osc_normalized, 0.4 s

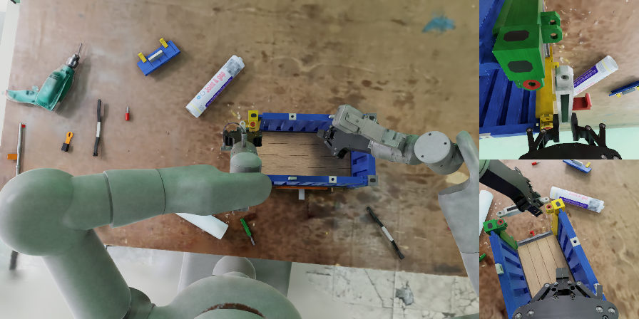R 452 -130 290, 16 69 -70, 98 -19 4, 0. L 442 54 213, 50 9 -86, -14 99 2, 15. Camera 265 32 1150, 12 2 -99, 16 -99 0

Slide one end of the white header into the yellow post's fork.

[0.000, 0.000, 0.000, 0.000, 0.000, 0.000, 1.00, 0.001, -0.022, -0.003, -0.012, 0.007, 0.012, 1.00]
